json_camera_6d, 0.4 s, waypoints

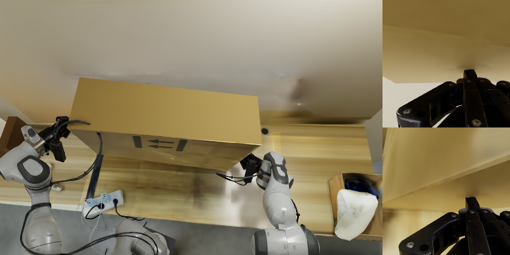R 259 145 1534, -61 -37 70, 14 -92 -37, 0. L -497 -42 1184, 54 -59 59, -20 60 78, 0. Camera 1626, -6 -45 -89
{"right": {"position": [0.259, 0.145, 1.534], "rotation": [-0.779, 0.132, -0.613, 0.135, -0.919, -0.369], "gripper": 0.000}, "left": {"position": [-0.497, -0.042, 1.184], "rotation": [0.815, 0.541, -0.205, -0.200, 0.597, 0.777], "gripper": 0.000}}

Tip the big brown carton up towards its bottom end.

{"right": {"position": [0.252, 0.144, 1.533], "rotation": [-0.734, 0.117, -0.669, 0.167, -0.924, -0.345], "gripper": 0.000}, "left": {"position": [-0.437, -0.059, 1.148], "rotation": [0.792, 0.567, -0.227, -0.194, 0.587, 0.786], "gripper": 0.000}}
